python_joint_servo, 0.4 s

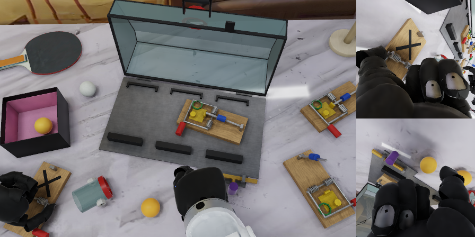R joints -92 -68 36 -115 -97 30 53, 324 -19 70, 0 1 -100, -99 17 0, 55, tips -69 -99 192, -58 -167 207, -50 -116 104, -25 -109 113, -14 -107 107. L joints 42 -18 3 -77 133 10 65, 333 326 36, 42 -15 -90, -34 -94 0, 62, tips -38 98 214, -22 170 218, -23 116 122, -2 109 119, 11 106 111. Camera 158 -5 698, 47 4 -88, 2 -100 -4
right.servo_j([-1.598, -1.195, 0.631, -2.008, -1.701, 0.517, 0.927])
right.gripper.move(0.055)
right.move_thumb(-0.069, -0.099, 0.192)
right.move_index(-0.058, -0.167, 0.207)
right.move_middle(-0.050, -0.116, 0.104)
right.move_ring(-0.025, -0.109, 0.113)
right.move_little(-0.014, -0.107, 0.107)
left.servo_j([0.726, -0.316, 0.044, -1.348, 2.322, 0.173, 1.128])
left.gripper.move(0.062)
left.move_thumb(-0.038, 0.098, 0.214)
left.move_index(-0.022, 0.170, 0.218)
left.move_middle(-0.023, 0.116, 0.122)
left.move_ring(-0.002, 0.109, 0.119)
left.move_little(0.011, 0.106, 0.111)

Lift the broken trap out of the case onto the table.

right.servo_j([-1.514, -1.251, 0.653, -1.939, -1.713, 0.483, 1.013])
right.gripper.move(0.062)
right.move_thumb(-0.071, -0.097, 0.192)
right.move_index(-0.060, -0.170, 0.207)
left.servo_j([0.724, -0.322, 0.042, -1.336, 2.320, 0.176, 1.136])
left.gripper.move(0.069)
left.move_thumb(-0.040, 0.097, 0.214)
left.move_index(-0.025, 0.173, 0.218)
